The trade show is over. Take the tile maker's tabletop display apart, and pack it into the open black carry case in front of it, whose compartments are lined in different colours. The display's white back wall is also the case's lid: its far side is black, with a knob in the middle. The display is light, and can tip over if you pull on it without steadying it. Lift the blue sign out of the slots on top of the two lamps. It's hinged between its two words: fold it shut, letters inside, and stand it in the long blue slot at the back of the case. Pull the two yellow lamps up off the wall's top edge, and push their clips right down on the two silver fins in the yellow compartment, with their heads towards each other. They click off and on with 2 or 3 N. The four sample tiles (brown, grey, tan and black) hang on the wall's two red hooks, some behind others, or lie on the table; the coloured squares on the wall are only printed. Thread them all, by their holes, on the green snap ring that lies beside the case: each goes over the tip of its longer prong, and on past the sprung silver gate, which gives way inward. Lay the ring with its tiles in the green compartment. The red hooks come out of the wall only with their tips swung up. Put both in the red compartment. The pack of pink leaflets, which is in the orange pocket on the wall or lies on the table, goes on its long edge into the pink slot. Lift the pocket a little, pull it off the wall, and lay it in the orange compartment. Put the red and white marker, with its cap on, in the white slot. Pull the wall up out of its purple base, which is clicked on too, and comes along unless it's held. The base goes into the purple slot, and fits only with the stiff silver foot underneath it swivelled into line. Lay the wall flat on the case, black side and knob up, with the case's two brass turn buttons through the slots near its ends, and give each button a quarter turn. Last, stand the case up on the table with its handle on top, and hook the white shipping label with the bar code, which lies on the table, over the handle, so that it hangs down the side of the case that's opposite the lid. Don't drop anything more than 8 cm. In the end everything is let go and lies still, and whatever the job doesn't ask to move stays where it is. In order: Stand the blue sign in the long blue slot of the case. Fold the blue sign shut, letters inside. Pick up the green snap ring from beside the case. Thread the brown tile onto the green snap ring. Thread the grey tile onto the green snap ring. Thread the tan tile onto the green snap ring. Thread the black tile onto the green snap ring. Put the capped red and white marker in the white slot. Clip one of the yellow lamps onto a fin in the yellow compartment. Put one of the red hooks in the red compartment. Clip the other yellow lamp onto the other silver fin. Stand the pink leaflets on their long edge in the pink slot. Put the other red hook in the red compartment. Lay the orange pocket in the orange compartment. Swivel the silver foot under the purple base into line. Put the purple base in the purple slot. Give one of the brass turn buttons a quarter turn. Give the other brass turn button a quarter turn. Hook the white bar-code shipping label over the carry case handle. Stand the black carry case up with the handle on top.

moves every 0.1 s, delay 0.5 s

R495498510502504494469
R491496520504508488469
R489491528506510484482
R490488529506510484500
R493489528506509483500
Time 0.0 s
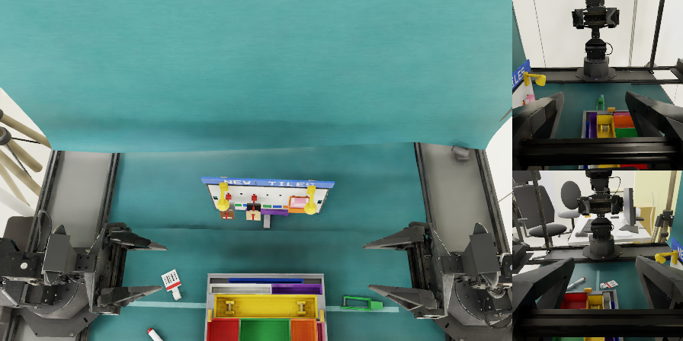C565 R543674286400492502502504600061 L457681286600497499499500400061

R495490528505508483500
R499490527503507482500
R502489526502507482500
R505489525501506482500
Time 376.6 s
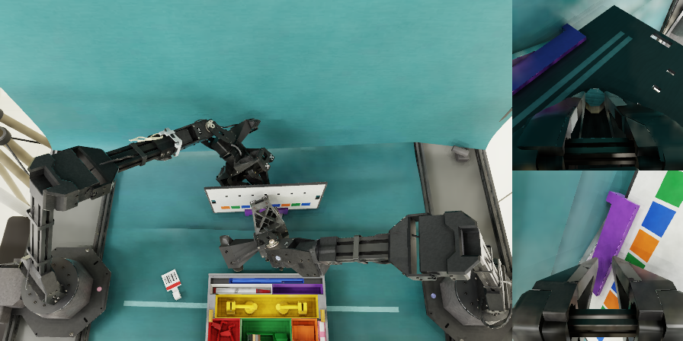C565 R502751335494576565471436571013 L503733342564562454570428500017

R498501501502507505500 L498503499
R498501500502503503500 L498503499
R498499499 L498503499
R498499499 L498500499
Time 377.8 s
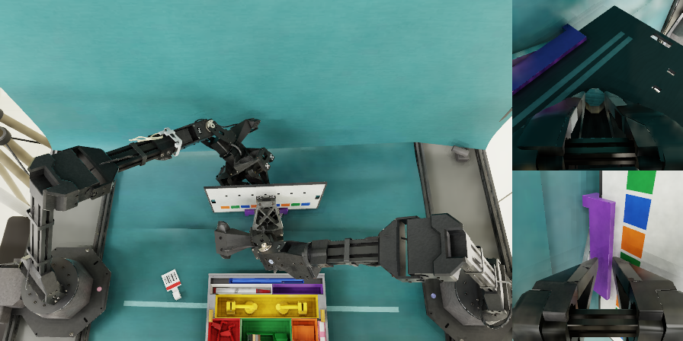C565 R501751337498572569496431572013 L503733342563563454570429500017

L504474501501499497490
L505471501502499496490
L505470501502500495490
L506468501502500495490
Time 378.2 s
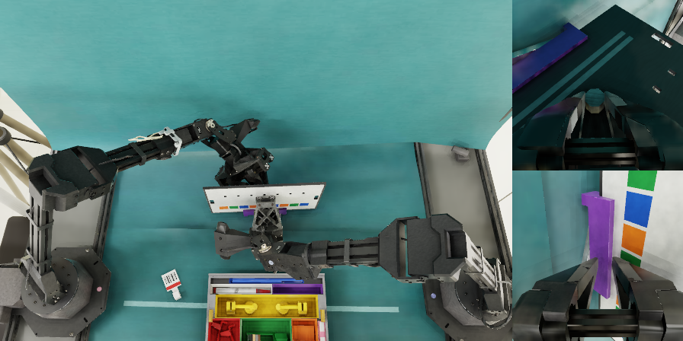C565 R501751337497572570496430572013 L502733341561564454572431500017

L506466501501499495490
L506468501501499495490
L506472501502499495490
L506475501501499495490
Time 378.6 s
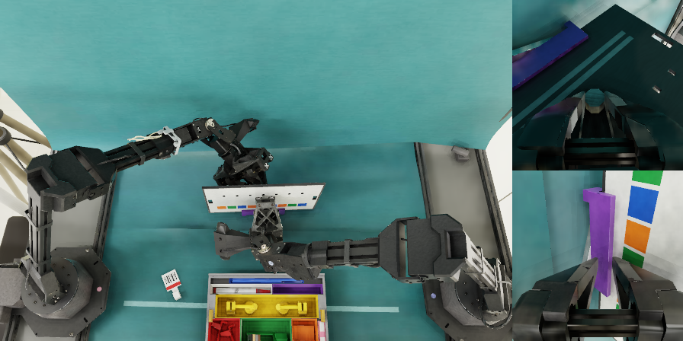C565 R500751336497572570496430571013 L501733341560565453573432500017

L506477501501499496490
L506477501501499496490
L506478501501499496490
L504483500501500496490
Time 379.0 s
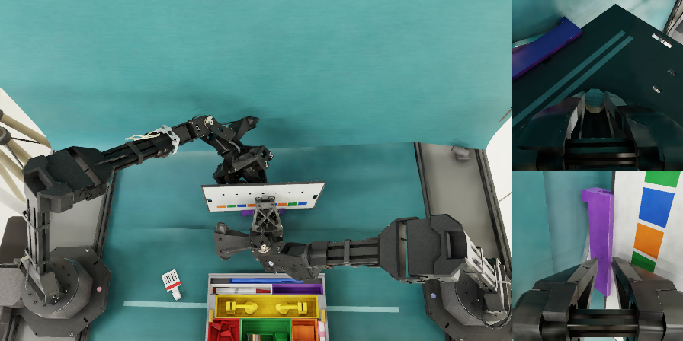C565 R500751336497572570496430571013 L501730341561564453573432500017

L503490500
L502495499
L501498500
hold
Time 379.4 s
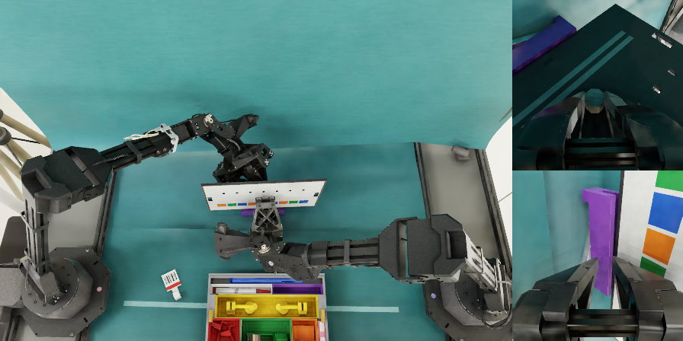C565 R501751336497572570496430572013 L502726341562564454572430500017

hold
hold
hold
hold
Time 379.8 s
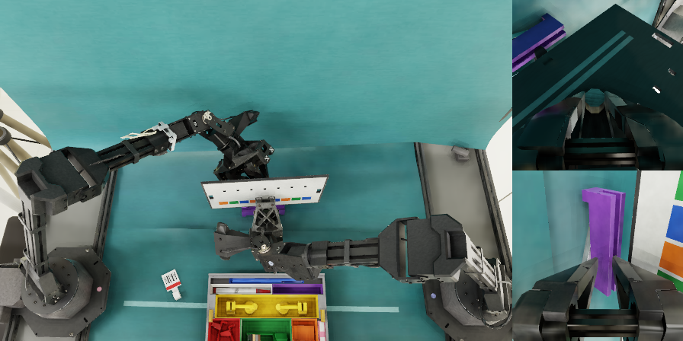C565 R501751336497572570496430572013 L502724341563562454570429500017

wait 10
R501491491 L490496500
R501482483 L481490501
R501474476 L468490500501500501490
R498469470 L459493501502499501490
R498479478 L454498501503499502490
R499488489 L453501499504499502490
R499494496 L456505497504499502490
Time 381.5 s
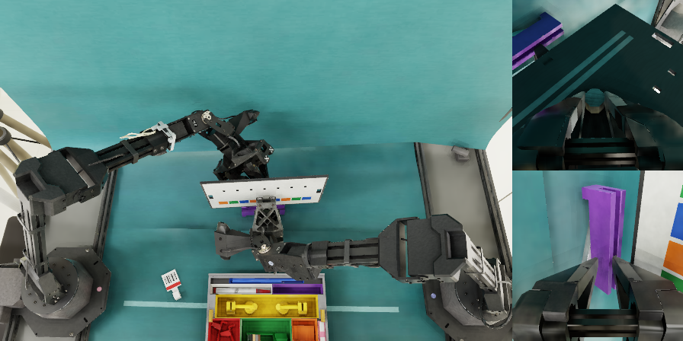C565 R502750336499572570497430572013 L501722340563562454570428499017

R499495498 L457506497504499502490
R499495498 L456506497504499502490
R499495498 L457506497503500503490
R500496499 L456507498503499503490
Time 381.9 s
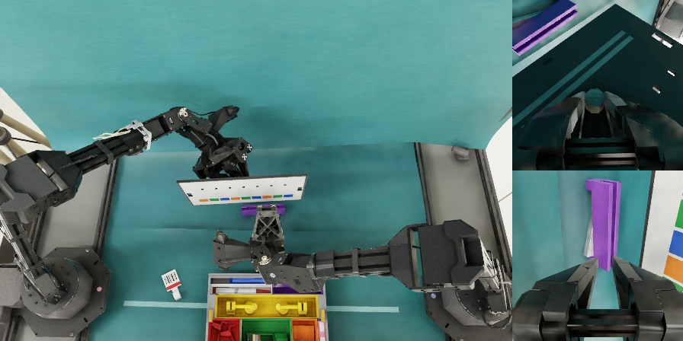C565 R501744328498572570497430572013 L487718340564564457570428496017

R500498499 L455507497503499503490
L457508496503500502490
L456508495502500503490
L455508495502500503490
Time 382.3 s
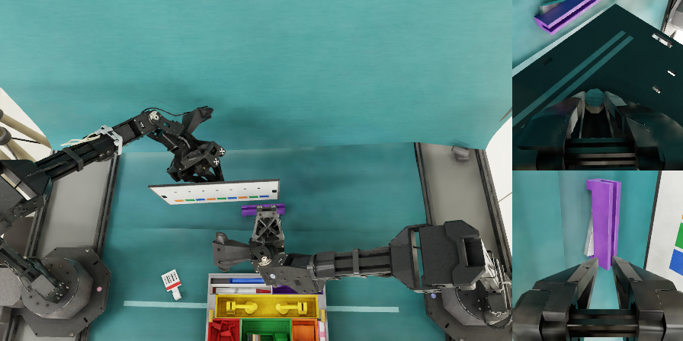C565 R501743328498572570497430572013 L473717339563567462570429490017

L456508495502499503490
R501499502494500500540 L456508496502499502490
R503499506488500500540 L456509495502500503490
R504499510486501500526 L457509495501500503490
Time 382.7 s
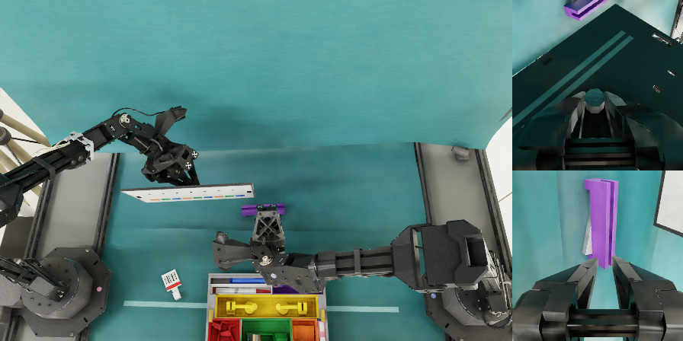C565 R501742328497572570497430572013 L459717338563570466570430485017

R506499516485503500507 L457509494501500502490
R506498515484503501500 L456509494501500502490
R503497513484502502500 L458509494501499502490
R502496514482502502500 L473509494498499502490
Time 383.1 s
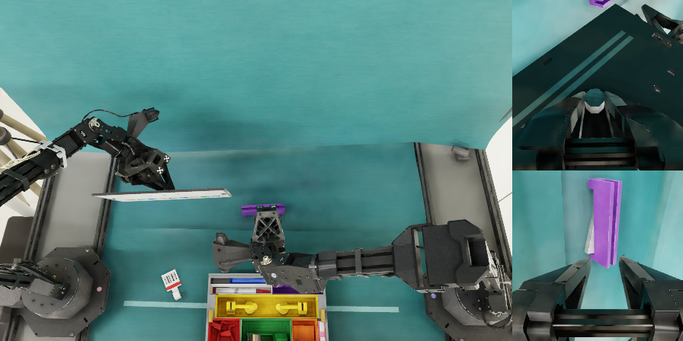C565 R501742327497576565494435576047 L445716337562573471570432480017

R503496516480502501500 L487509495496499502490
R504496518478503501500 L496510495496500502490
R505495519477504501500 L497510496496500502490
R505496518477504501500 L498510496496500501490
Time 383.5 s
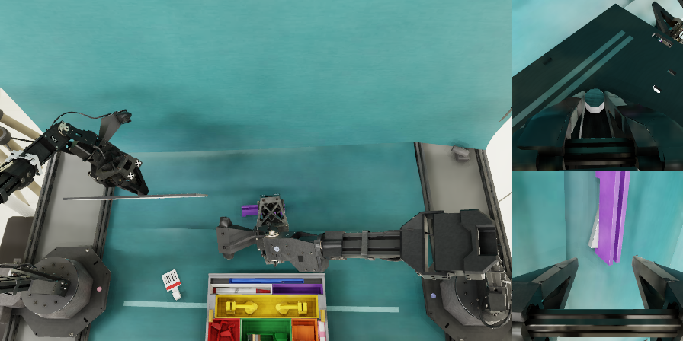C565 R505743331499587550493450586053 L430716336562575476571434475017

R505498517477503501500 L498509497495500501490
R501502511484503501500 L499508498496500501490
R500510507490502500500 L499506498
R498513503494501500500 L499504499
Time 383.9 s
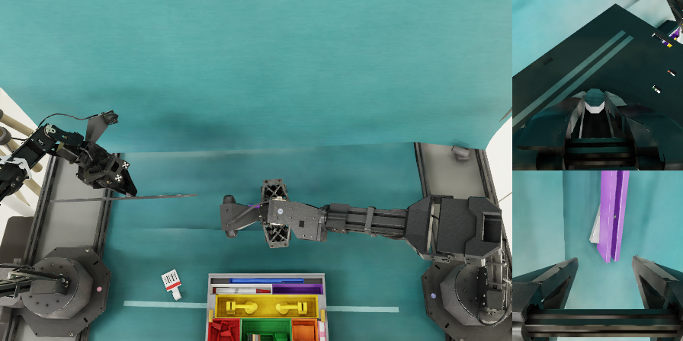C565 R507742335501596526493474596053 L428716336561576477572435475017

R498515503495501500500
R498514505496501500500
R498514506496501500500
R499513507496501501500
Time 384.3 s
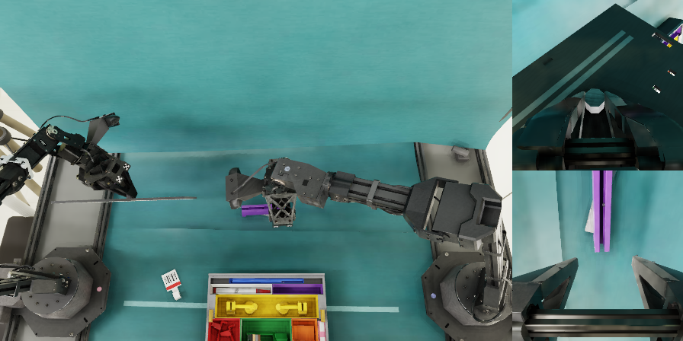C565 R509740339501600507495493600053 L427718335561575475572435477017

R499513506496502501500
R498511505497502501500
R499509504
R498507504
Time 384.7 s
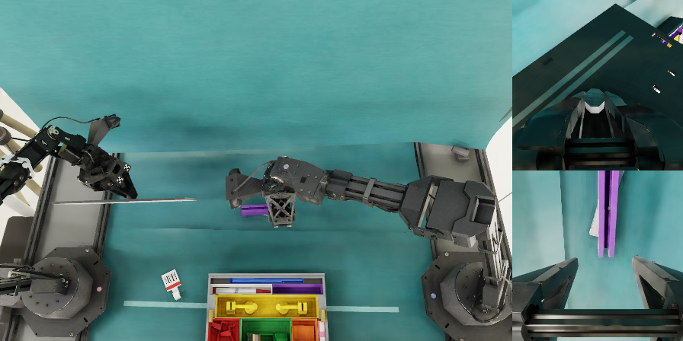C565 R509744339501600503494497600053 L427719335560575474572435478017

R499506504
R499506504
R499506504
R499504504
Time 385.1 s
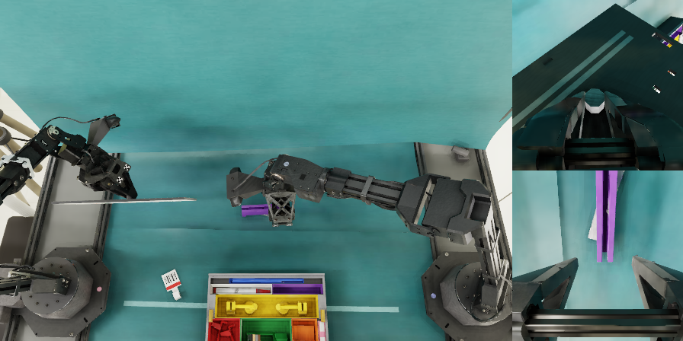C565 R509745339501600501495499600053 L427719335560575474572435478017

R499502502
hold
hold
hold
hold
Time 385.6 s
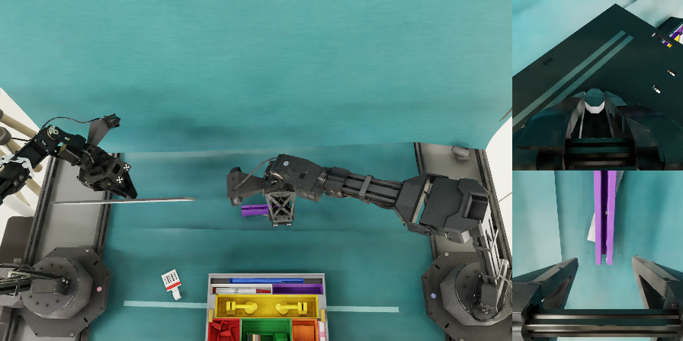C565 R509747340501600500496500600053 L427719335560575474572435478017

R498509499
R498516499
R500517499
R501517498
R503517497
R504516496
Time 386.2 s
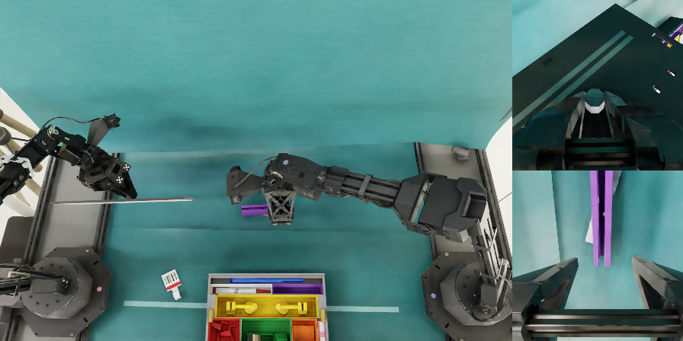C565 R508748340500600500496500600053 L427719335560575474572435478017

R504514496
R504513495
R503512495
R504510495
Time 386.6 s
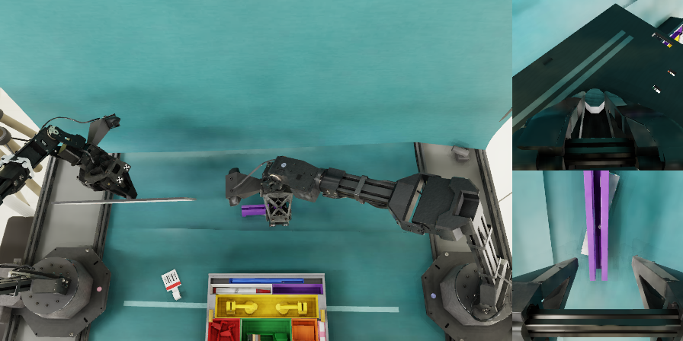C565 R507752341499600500496500600053 L427719335560575474572435478017

R505510495
R504509496
R504507496
R504505496
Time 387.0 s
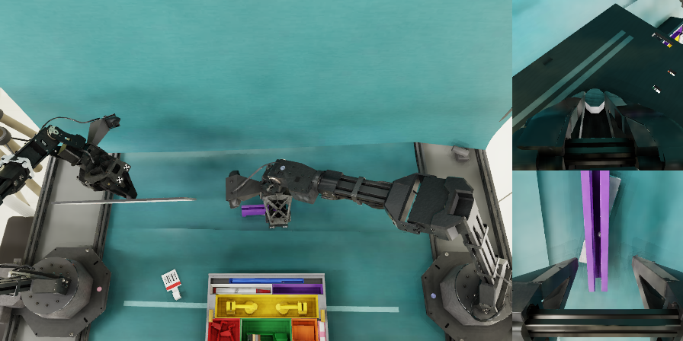C565 R507755341499600500496500600053 L427719335560575474572435478017

R504505496
R504505496
R504505496
R504505496
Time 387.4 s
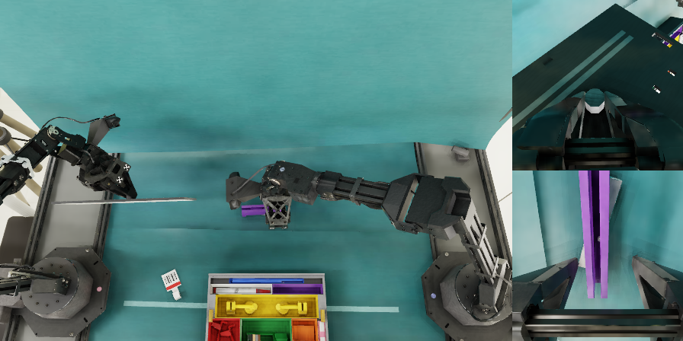C565 R507757341499600500496500600054 L427719335560575474572435478017

R502503497
R500500498
R500500498
R500499499500499500460
R500499499500499500460
R500499500501500500460
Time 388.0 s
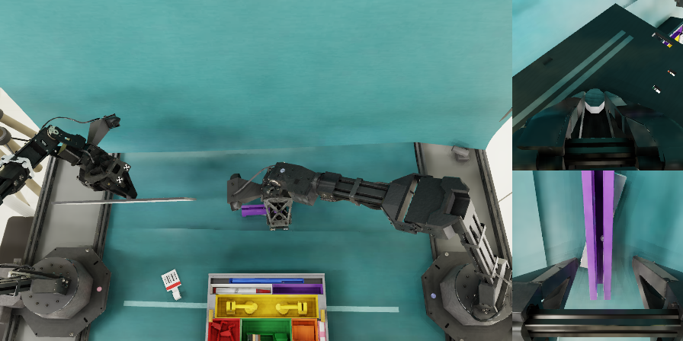C565 R508758340500600500496500600054 L427719335560575474572435478017

R500499500501500500480
R500499500500500500483
R500499501500500500483
R500499500500500500483
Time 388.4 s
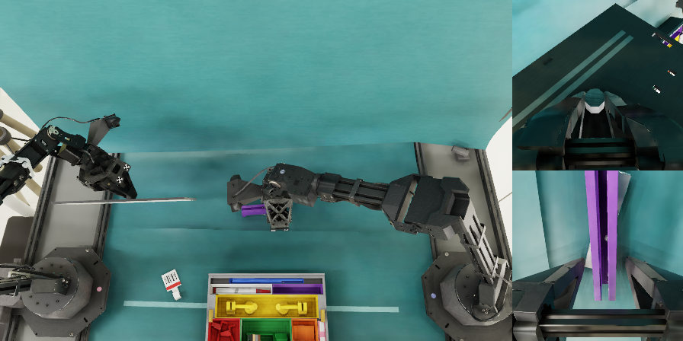C565 R508759340501600500496500600020 L427719335560575474572435478017

hold
hold
hold
hold
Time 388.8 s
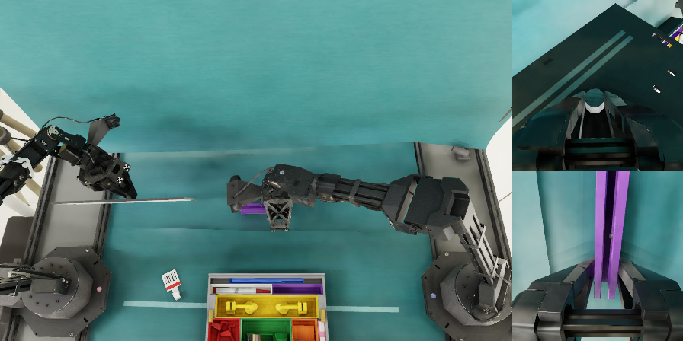C565 R508759340501600500495500600018 L427719335560575474572435478017

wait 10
R500500500500500500516
R499500500500500500516
R499500500500500500513
hold
hold
hold
hold
hold
hold
